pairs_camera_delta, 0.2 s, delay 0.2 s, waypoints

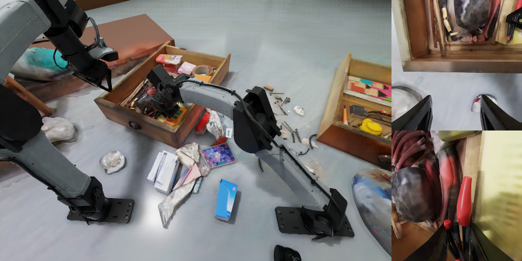R -154 -87 695, -44 19 88, 71 67 22, 25. L -316 -152 541, 4 43 90, 89 39 -22, 51. Camera 557, -4 -60 -80

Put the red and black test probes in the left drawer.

R: position x=-1 y=+0 z=-2 rotation rx=+1.2 ry=-0.2 rz=-0.3 grip=-5 | L: position x=+0 y=+0 z=+0 rotation rx=-0.2 ry=-0.1 rz=+0.1 grip=+1
